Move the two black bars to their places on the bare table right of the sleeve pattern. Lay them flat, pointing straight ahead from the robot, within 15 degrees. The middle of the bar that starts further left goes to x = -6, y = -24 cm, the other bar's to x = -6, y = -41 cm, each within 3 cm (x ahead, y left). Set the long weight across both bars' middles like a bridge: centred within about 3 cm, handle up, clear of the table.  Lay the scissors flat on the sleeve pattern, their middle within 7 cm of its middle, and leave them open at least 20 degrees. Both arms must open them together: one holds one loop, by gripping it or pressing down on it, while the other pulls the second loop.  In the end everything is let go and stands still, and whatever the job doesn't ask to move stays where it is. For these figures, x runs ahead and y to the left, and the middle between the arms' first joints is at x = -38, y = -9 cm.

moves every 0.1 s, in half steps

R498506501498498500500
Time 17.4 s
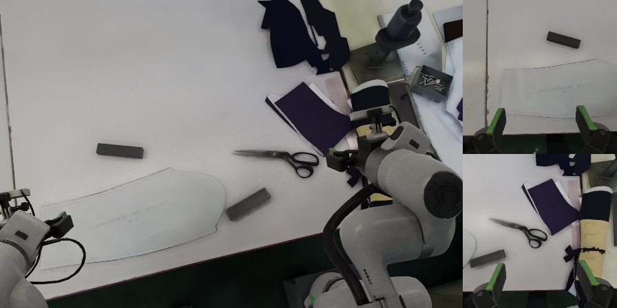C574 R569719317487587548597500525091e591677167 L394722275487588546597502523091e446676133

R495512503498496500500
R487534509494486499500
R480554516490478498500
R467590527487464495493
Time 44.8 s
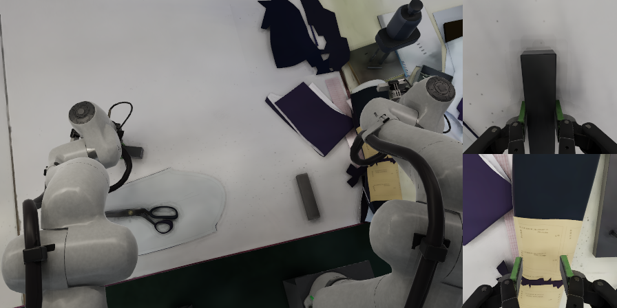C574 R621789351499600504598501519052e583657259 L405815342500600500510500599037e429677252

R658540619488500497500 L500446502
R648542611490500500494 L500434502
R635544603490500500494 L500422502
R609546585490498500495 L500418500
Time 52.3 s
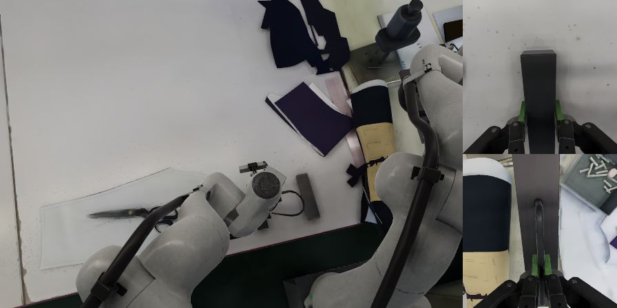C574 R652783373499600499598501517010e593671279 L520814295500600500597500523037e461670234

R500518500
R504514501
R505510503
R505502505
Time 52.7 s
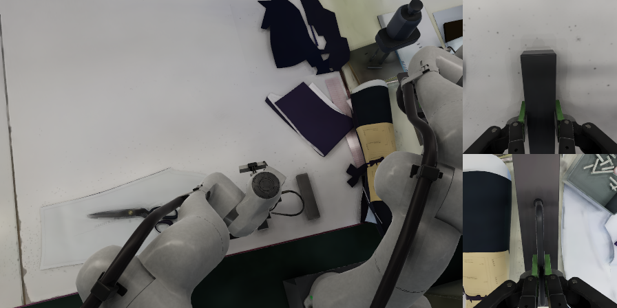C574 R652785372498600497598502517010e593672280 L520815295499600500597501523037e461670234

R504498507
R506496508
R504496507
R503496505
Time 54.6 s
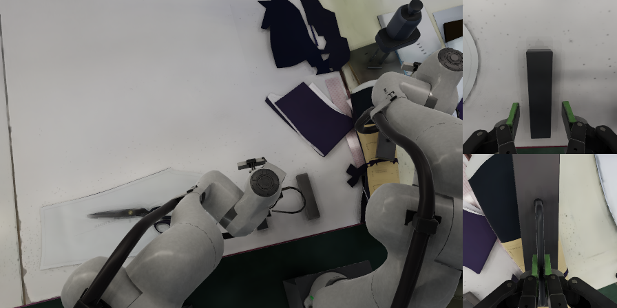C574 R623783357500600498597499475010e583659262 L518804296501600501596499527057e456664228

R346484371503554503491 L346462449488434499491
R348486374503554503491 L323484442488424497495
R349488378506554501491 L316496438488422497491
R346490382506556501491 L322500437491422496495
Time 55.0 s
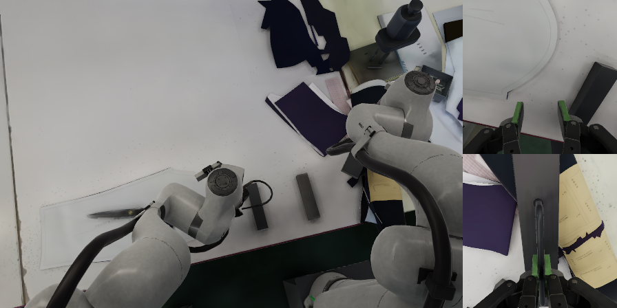C574 R602782341500600497586498449010e581652246 L494800290503600495581500559047e446657219

R345492383506556501491 L327502441493424494492
R347492386506556501491 L331502442496426493500
R351496387506556501491 L333506444496424493491
R355500388506554501491 L334508445498422493494
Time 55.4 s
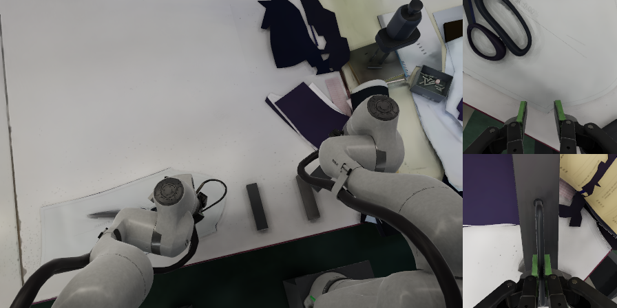C574 R580783327500600498568499426010e581650232 L468802283508599493555501584037e437653211

R359504389506552501491 L350512450498422493491
R361506389506552501491 L365514456500424492500
R360508391504554501491 L395514466500438494495
R360510391503556503491 L420514474499450496500
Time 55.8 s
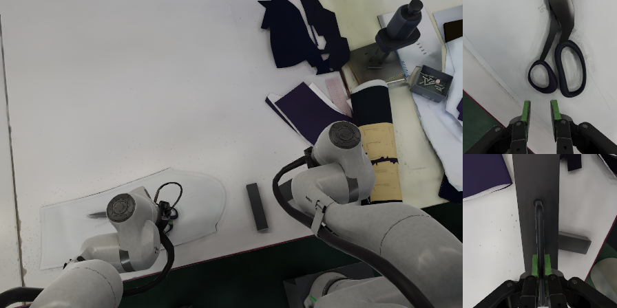C574 R559786313501600499546499411010e580650222 L448804276514599496523501597030e431651205

R370520400503554503491 L447510483500464498500
R384530410503552503491 L461508490500474498500
R422544433503536503491 L478504497500482500500
R451554455503522503491 L485502501500488500500
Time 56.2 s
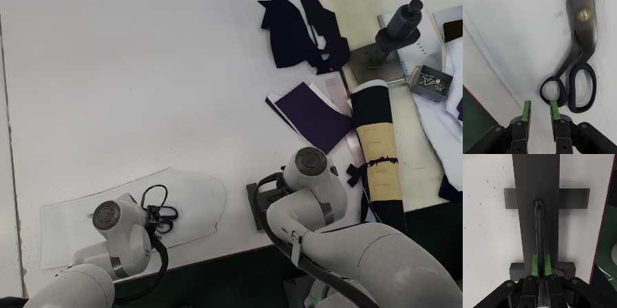C574 R543790301500600500526500404010e577650219 L443805274516599497513501599029e429651204

R479552476501512502491 L491500504502492500500
R491548487500508502491 L493500504502494500500
R494538492498506501491 L493500502502494500500
R495528495 L495500503
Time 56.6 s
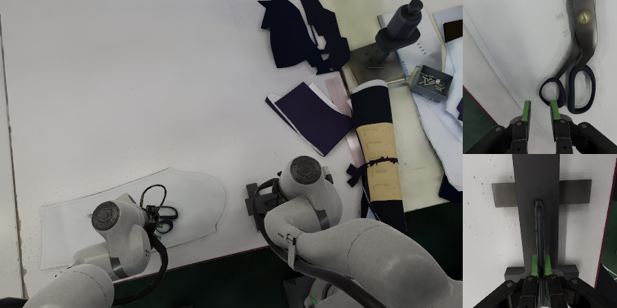C574 R541796300500600501523501403010e575650224 L443805274516599498511500599029e429651204

R495520495 L495500503
R497512495
R497508497
R497508497
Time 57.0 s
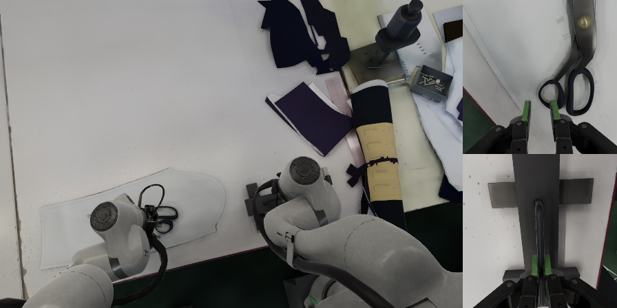C574 R541798299500600500523500403010e574650227 L442805275516599499509500600029e429651204

R497506497
R497504495
R497502495
R497502495
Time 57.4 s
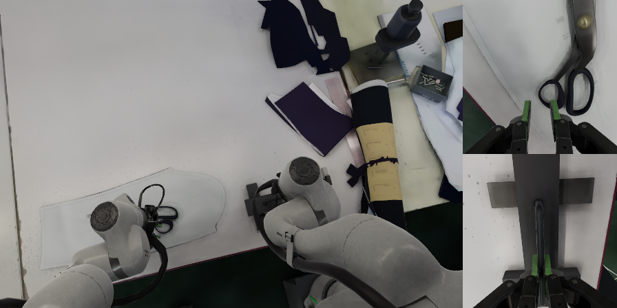C574 R541799299500600500523500403010e574650227 L442805275516599499509500600029e429651204

R499502496
R499502498
hold
hold
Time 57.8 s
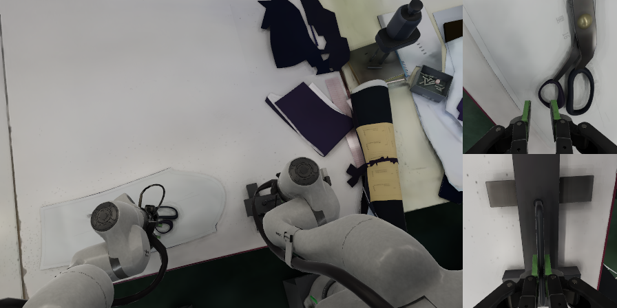C574 R541799299500600500522500402010e573650227 L442805275516599499509500600029e429651204

R502500499500500502529
R502500499500498500529
R502500499500498500528
R507508487498498500518
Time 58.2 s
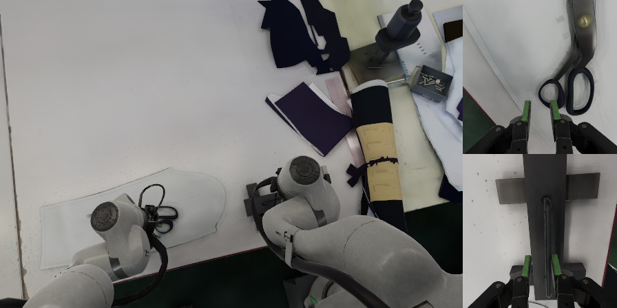C574 R539797302498600503521504402034e574650225 L442805275516599499509500600029e429651204

R511500480494498499508
R512490476492498498500
R495458478492500500500
R476430482493502502500
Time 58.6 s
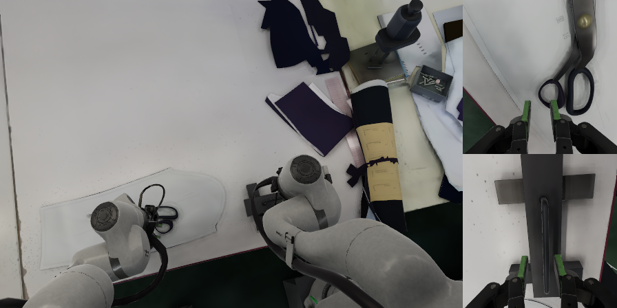C574 R539794301498600502521502402038e575650223 L442805275516599499509500600029e429651204

R421440485488506514500
R370464484484510523500
R334500481481514528500
R319530484478516532500
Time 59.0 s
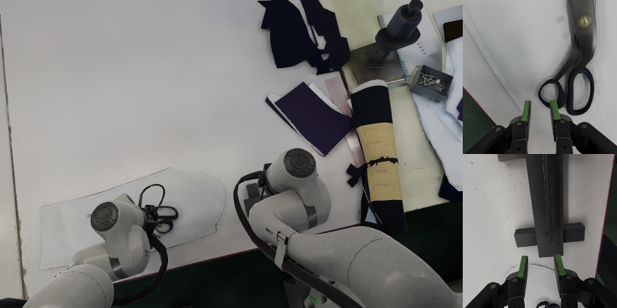C574 R522785300485599499514501401038e576650220 L442805275516599499509500600029e429651204

R313550489476516531494
R311560498478516530494
R311566505480516530494
R311568507482516531500
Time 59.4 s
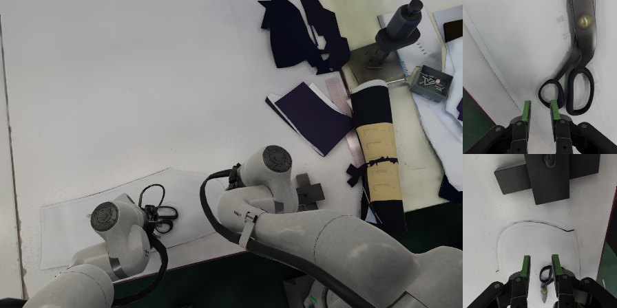C574 R494788298467594493506495400031e567651233 L442805275516599499509500600029e429651204

R311570507485516529500
R311572507486514530500
R324578502488512522500
R337586499491510518500
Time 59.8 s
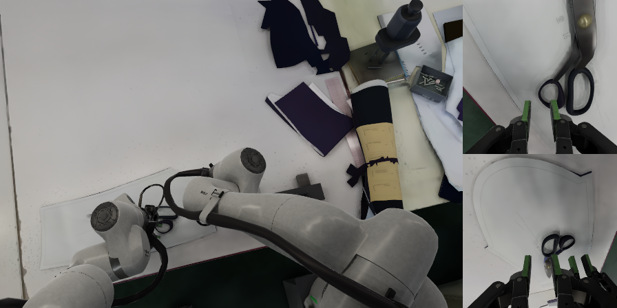C574 R467793298451587491500490401030e554656247 L442805275516599499509500600029e429651204

R373588495494506509500
R401586494
R434576494
R453562497
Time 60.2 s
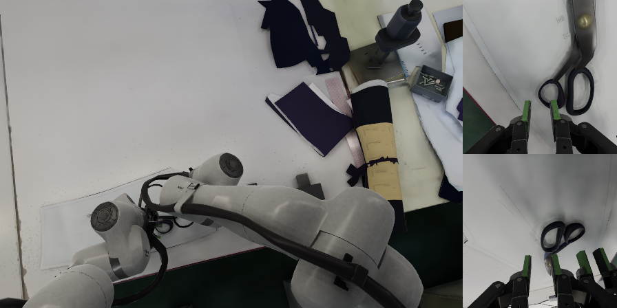C574 R454799297447584490499488401030e545662255 L442805275516599499509500600029e429651204

R474548498
R488538497
R497534497
R501532494
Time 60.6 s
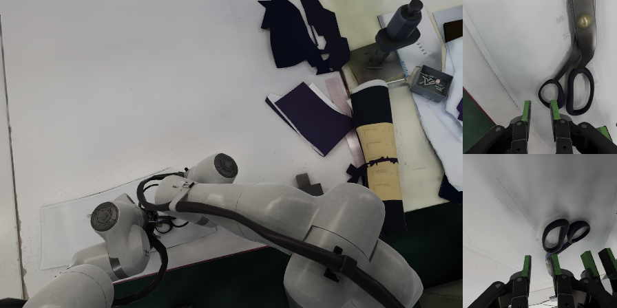C574 R450802297447584490499488401030e543664257 L442805275516599499509500600029e429651204

R501532494
R504532493
R501528494
R501520496
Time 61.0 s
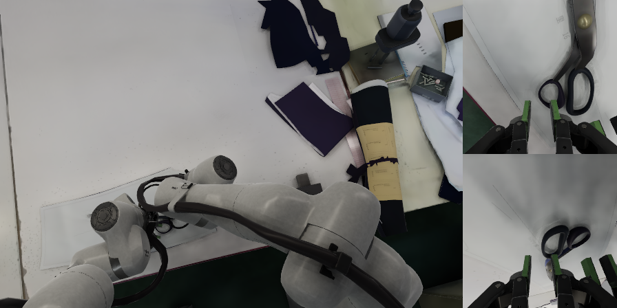C574 R450805297448585490498487401030e541666258 L442805275516599499509500600029e429651204

R500510500
hold
R501496504
R501496502
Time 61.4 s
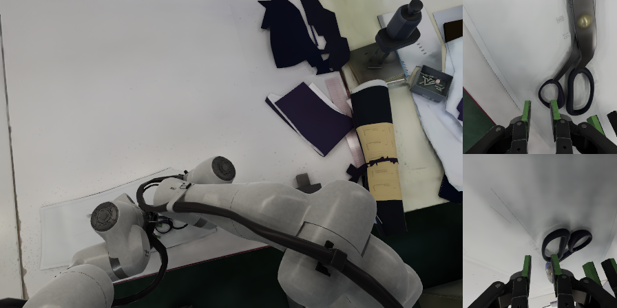C574 R450806297449585490498487401030e540666259 L442805275516599499509500600029e429651204

R501496502
R502496499
R502496499
R502496499
R502496499
R502496499
R503496497
R501496496
R503496497
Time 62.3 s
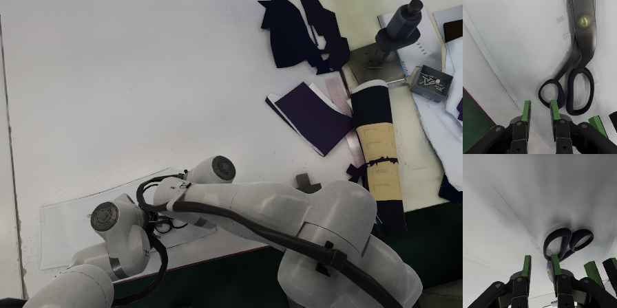C574 R450806297449585490498488401030e540666259 L442805275516599499509500600029e429651204

R503498497
R503500497
R503500497
R503500497
R499506496 L503506497
R495512495498502500500 L506510493500504500500
R489520493 L508520494
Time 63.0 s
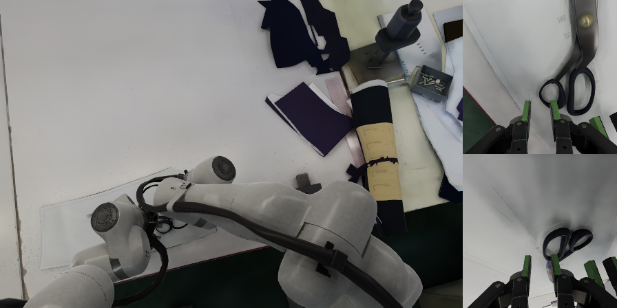C574 R450806297449585490498487401030e540666259 L442805274516599499509500600029e430651204

R483530494 L507530496
R478538497 L509538498
R475542500 L508544500
R472542505 L508542502
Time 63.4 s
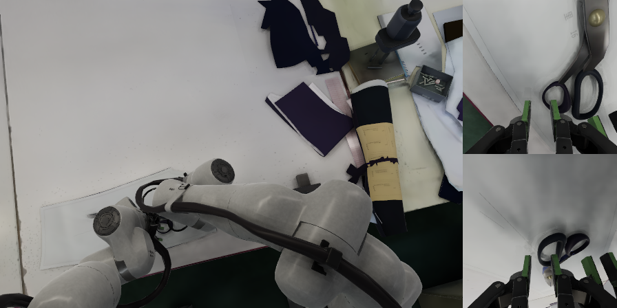C574 R449808294449585489498486401030e539668259 L443809273516599499509499600029e431652208

R471540509 L507538506
R470536511 L506532510
R473530510 L505526512
R477524511 L505520512
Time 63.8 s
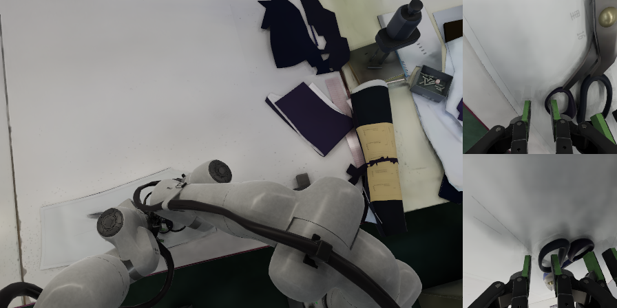C574 R448812294449585488498485401030e537670261 L443813272516599499509500600029e434653213

R479520511 L505514512
R481518510 L506510510
R483516510 L506508510
R484516508 L506508510
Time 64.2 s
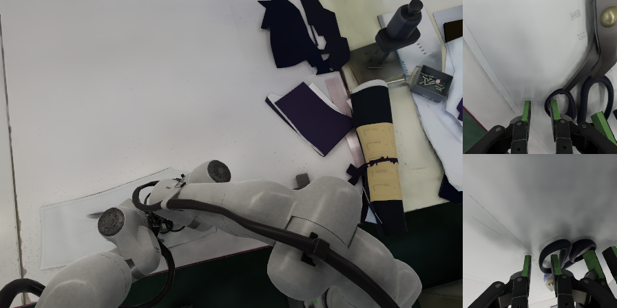C574 R447812294449585488498485401030e536671262 L443813273516599498510500600029e434653214

R484516508 L506508510
R484514508504502499490 L504508509500502500491
R486514507502502500490 L500506506500502500491
R490512506502502500487 L499504504500500500487
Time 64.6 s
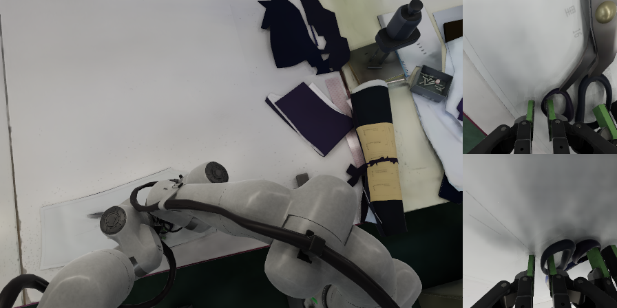C574 R445814295449585490497487401019e535672263 L444814274516599498511500599020e435654216

R495508505500502500495 L498502501500500500494
R499502506500500500490 L498500500500500500489
R502500500500500500494 L499500498500500500494
R504500501500500500486 L500498498500500500487
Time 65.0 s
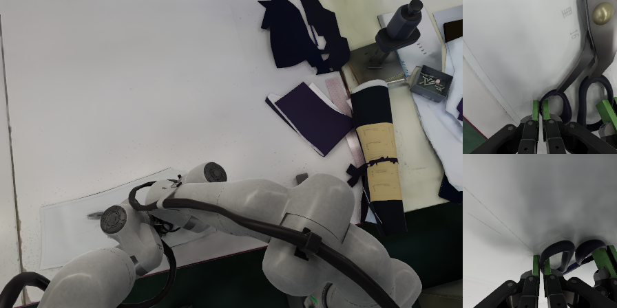C574 R445814296449585491497487401008e534673263 L444815274516599499511500599007e435654217

R504500501500500500492 L499500496498500500492
R503500503500498500492 L499500496498500500494
R502500507500496500494 L501500494498500500495
R501498515500488500494 L501500494498500500495
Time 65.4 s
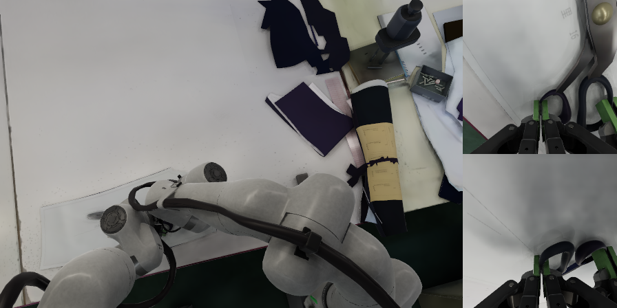C574 R444814295449585490498488401006e534673264 L444815274516599499511499599006e435654217

R499498522498480500494 L501500494498500500495
R496498532498472500494 L501500494
R493498537496466499494 L501500494
R490498541496462499494 L501500494
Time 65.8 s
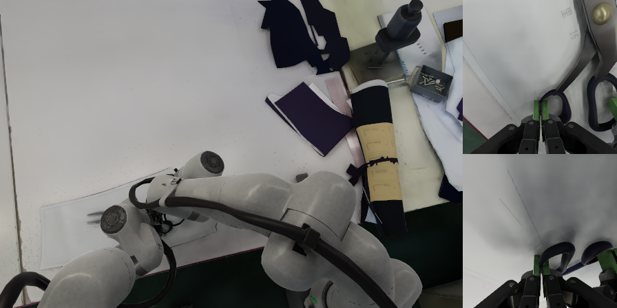C574 R443814299450585484513489402006e534674265 L444815274516599499511500599006e435654217

R487498542497460497494 L501500494
R484498541497460497494 L501500494
R482498539499460498494 L501500496
R483498537499466498494 L499500496
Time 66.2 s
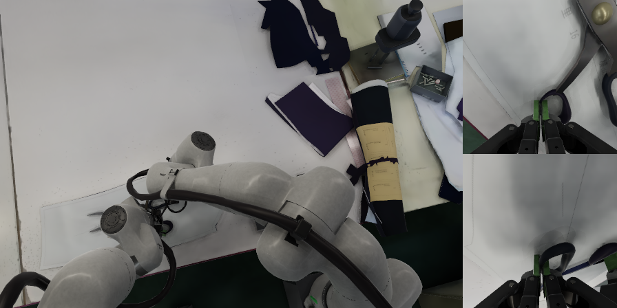C574 R441814304455585473533488406006e533677269 L444815274516599499511500599006e435654217

R484498533499468498494 L499500496
R487498528499476498494 L499500496
R488498522499480498494 L501500496
R494498517500488498494 L501500496
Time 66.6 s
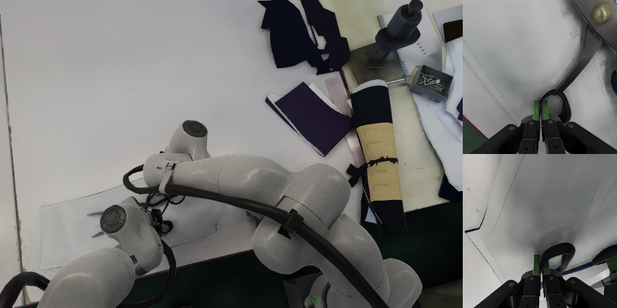C574 R439814307458585468543487411006e532680271 L444815274516599498511500599006e435654217

R497498514500492498494 L501500496
R497498512 L501500496
R500498510 L501500496
R500498510 L501500496
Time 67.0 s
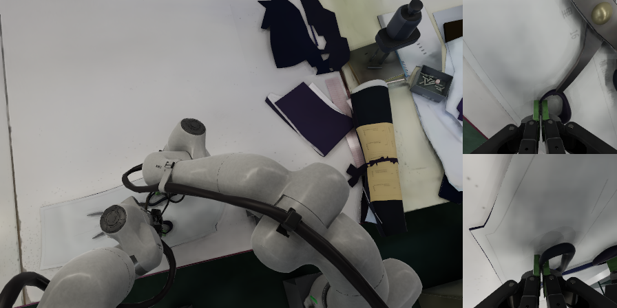C574 R439814307459585467545487412006e532681271 L444815274516599498511500599006e435654217

R500498508 L501500496
R500498508 L501500496
R502498507 L501500496
R502498507 L501500496
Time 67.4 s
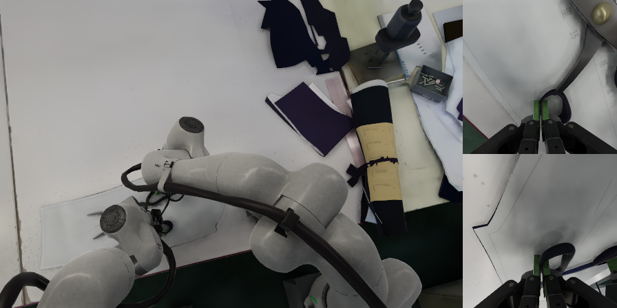C574 R439814307460585466547487412006e531681272 L444815274516599498512500599006e435654217

R503498505500502498514 L501500496500498500514
R503498505500502498513 L501500496500498500514
R503498505500504498513 L501500496500498500513
R502500492 L501496502
